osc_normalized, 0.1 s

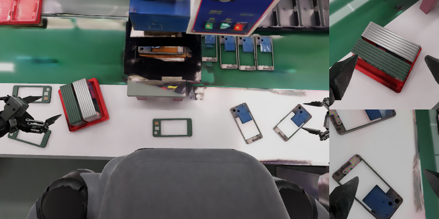R 235 -483 119, 27 43 -86, 94 5 32, 88. L 231 398 212, 50 -39 -77, -64 -76 -3, 88. Camera 110 24 880, 18 0 -98, 2 -100 0

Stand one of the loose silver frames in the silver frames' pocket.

[-0.036, -0.016, -0.045, -0.128, 0.029, 0.122, -1.00, -0.007, 0.005, -0.007, 0.006, 0.009, 0.001, -1.00]
